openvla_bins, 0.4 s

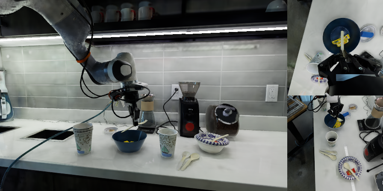R -42 141 748, 14 98 17, -37 -10 92, 11. Camera 347, 0 -99 -10

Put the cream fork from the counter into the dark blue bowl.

128 128 129 129 127 128 0
